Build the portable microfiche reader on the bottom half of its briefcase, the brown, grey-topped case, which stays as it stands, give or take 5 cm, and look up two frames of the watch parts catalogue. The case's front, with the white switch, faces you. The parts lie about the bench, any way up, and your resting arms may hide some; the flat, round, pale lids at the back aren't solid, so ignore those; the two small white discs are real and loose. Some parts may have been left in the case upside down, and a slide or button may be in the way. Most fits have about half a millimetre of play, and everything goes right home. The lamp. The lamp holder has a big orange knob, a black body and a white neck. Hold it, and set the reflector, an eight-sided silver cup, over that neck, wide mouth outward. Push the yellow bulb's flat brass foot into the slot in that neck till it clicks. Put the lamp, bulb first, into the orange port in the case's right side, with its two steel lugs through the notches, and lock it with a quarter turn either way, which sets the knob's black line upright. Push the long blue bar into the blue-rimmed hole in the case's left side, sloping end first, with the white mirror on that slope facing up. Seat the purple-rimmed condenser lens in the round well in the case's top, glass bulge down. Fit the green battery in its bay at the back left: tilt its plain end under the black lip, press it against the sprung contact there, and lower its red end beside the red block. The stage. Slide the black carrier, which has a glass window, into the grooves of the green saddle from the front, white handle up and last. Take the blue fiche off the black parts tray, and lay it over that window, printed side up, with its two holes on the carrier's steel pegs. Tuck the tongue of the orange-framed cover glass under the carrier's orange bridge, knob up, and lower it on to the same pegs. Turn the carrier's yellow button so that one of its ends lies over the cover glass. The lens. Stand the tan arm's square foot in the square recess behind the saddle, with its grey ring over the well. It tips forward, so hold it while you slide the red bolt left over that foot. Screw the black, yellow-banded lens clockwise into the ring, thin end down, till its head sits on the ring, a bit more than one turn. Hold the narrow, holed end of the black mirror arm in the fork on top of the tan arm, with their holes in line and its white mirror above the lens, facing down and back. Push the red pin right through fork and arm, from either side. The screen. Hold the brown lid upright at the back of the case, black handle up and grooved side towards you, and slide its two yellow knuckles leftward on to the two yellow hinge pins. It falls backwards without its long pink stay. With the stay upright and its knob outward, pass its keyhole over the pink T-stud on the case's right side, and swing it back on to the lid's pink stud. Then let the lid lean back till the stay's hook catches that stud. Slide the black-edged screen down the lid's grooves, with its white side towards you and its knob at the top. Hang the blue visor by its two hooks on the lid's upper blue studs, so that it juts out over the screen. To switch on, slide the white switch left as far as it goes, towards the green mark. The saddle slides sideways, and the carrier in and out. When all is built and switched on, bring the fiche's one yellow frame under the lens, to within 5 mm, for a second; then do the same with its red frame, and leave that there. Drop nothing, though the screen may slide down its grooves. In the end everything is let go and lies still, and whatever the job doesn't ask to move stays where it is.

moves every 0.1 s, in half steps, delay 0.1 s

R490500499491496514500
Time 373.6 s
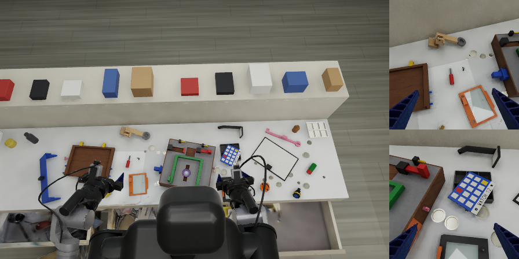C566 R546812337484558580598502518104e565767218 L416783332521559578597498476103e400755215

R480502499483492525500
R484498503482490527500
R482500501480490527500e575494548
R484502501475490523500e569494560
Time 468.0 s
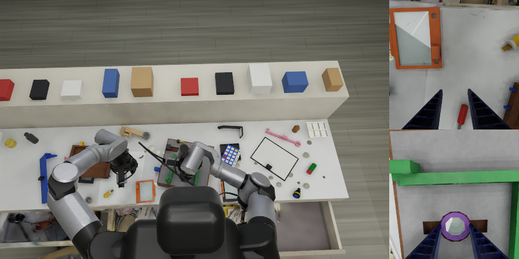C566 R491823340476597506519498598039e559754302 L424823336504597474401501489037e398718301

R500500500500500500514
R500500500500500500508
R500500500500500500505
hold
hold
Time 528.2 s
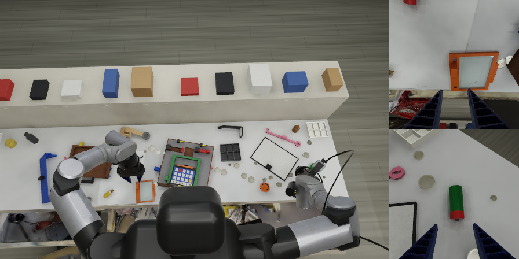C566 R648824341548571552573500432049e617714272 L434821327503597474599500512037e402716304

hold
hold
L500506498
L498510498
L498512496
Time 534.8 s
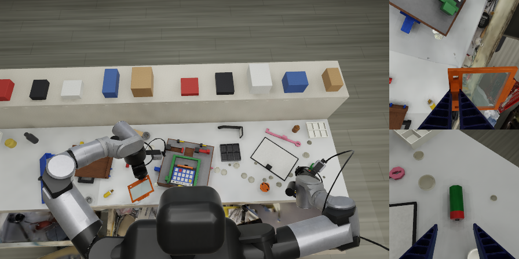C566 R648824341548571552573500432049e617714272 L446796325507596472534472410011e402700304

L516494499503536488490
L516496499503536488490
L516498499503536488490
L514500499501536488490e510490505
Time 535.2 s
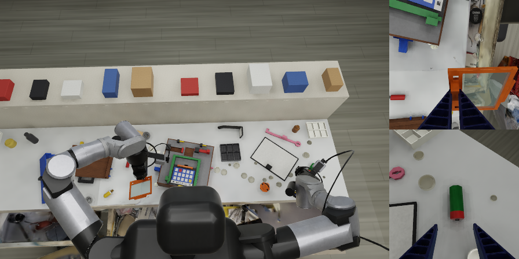C566 R648824341548571552573500432049e617714272 L449795325508596472506472404011e403700304

L514500499501536486490e510488505
L512500503505534488490
L514500501503534488490
L516498501503536488490
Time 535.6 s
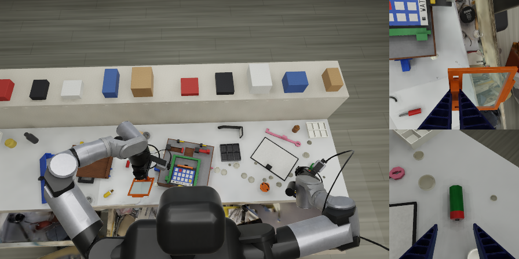C566 R648824341548571552573500432049e617714272 L452795325509595471477474406011e404699305

L514498501503536488490
L514500499503536488490
L514500499503532488490
L512500499503528490490
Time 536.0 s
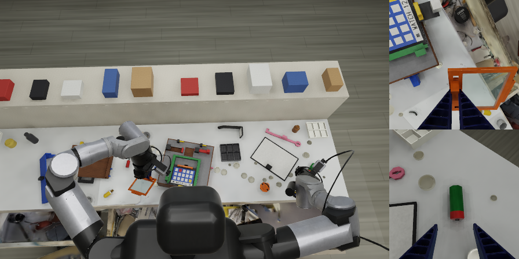C566 R648824341548571552573500432049e617714272 L455795325510595471451479415011e405700306

L510500499502522492490e506490502
L510500499502522492490e506490502
L508500500502524492490
L510500499502524492490
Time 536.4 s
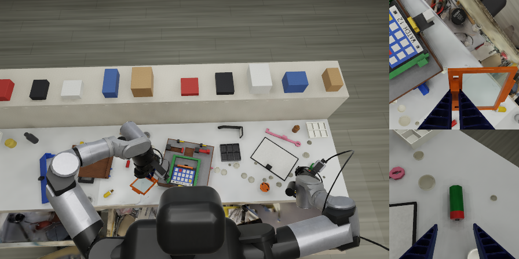C566 R648824341548571552573500432049e617714272 L457795325511595471435484426011e406699306

L506500500500512494490
hold
hold
hold
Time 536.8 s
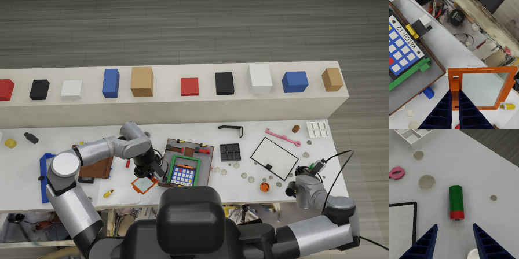C566 R648824341548571552573500432049e617714272 L458795325511595470429487431011e406700306

L508498498502516494490
L514498499505532490490
L514498499505536488490
L514500499503536486490
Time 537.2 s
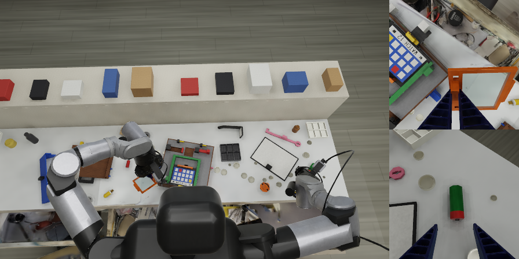C566 R648824341548571552573500432049e617714272 L460794325512595471419492443011e406700306

L514500501505534486490
L514500501505534488490
L516500501505536488490
L516500501505536486490
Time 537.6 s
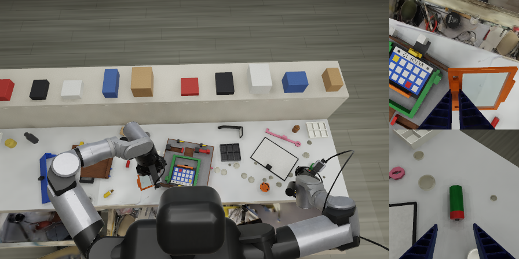C566 R648824341548571552573500432049e617714272 L463794325513595470406502467011e406702307

L514500501505534486490
L512502501505534488490e508496504
L514502501505536488490e510496505
L514500503505536488490
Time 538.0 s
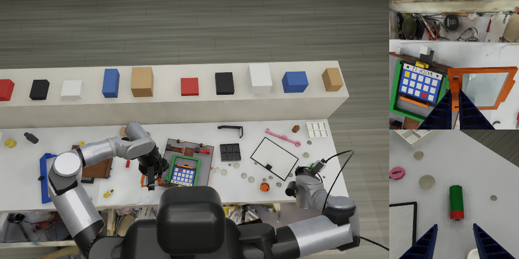C566 R648824341548571552573500432049e617714272 L466794325514594470401512494011e407703307

L514500501505534486490
L514500501503534486490
L514500501503534486490
L516500501505534486490
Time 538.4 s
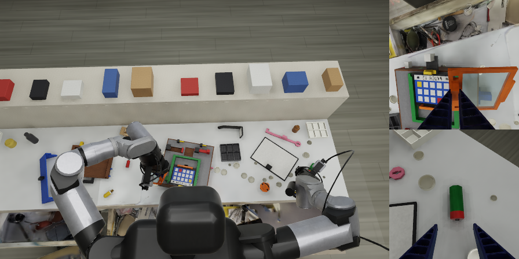C566 R648824341548571552573500432049e617714272 L468794325515594469405522521011e408704308

L514502501505534486490
L514502501505534486490
L514502501505534488490e510500505
L514502501505536488490e512498507
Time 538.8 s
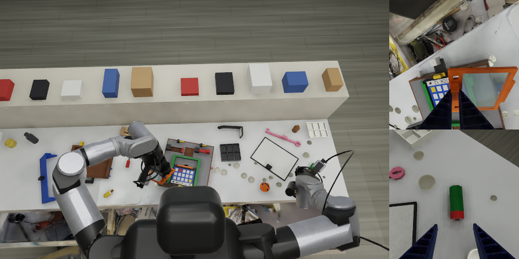C566 R648824341548571552573500432049e617714272 L471795325516593468416530546011e409706308

L514504503507534486490
L512506503507534486490
L514506501505534486490
L516506501505534486490
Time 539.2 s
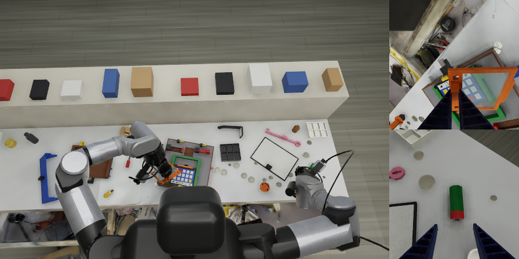C566 R648824341548571552573500432049e617714272 L474795325517593468435535568011e410707309

L514506501507534486490
L514506501507534486490
L514508501505534486490
L514508501505534486490e514502507
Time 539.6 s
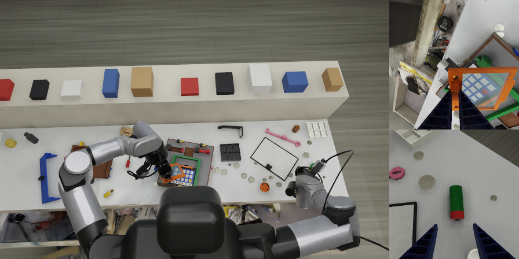C566 R648824341548571552573500432049e617714272 L477797325518593468459537583011e412710310

L514508503507534486490e514500507
L512510505507534486490
L514510503507534486490
L514510501507534486490
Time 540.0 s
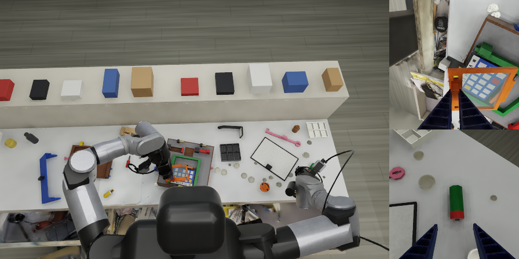C566 R648824341548571552573500432049e617714272 L480798325519592467487536592011e415711311

L514516501507534486490
L514522501505534486490
L510524501502520492490
L504522502502506496490e508504502
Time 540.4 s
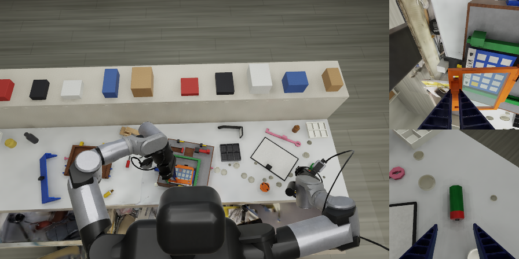C566 R648824341548571552573500432049e617714272 L483802325519592466513532594011e418715312

L500518502e506500502
L498516500
L502512500500502500490
L500512500
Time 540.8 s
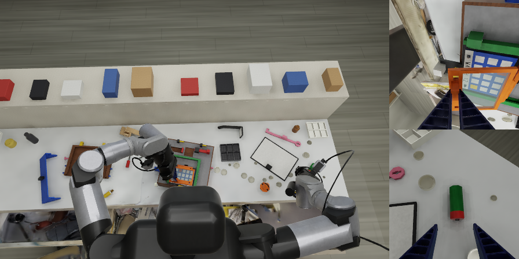C566 R648824341548571552573500432049e617714272 L484805325520592466516531594011e419716312

L498512500500502500490
L498514500
L500514500500502498490
L500508500
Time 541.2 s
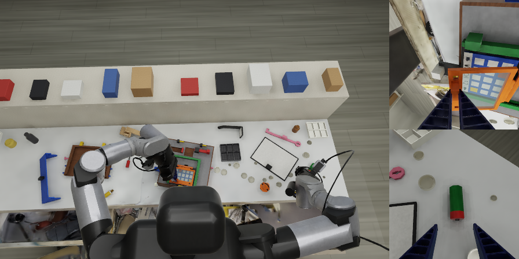C566 R648824341548571552573500432049e617714272 L484807325520592466517531593011e420717313

hold
hold
hold
L500506502
L500510504
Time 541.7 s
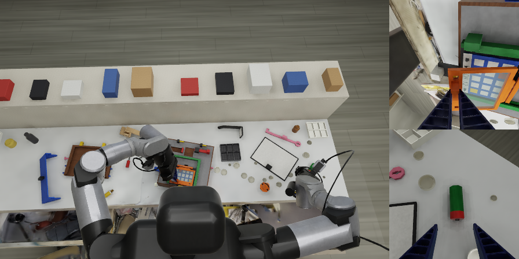C566 R648824341548571552573500432049e617714272 L484808325521592466518531593011e420718312

L500510502
L500510502502500502490
L500512502
L500510500
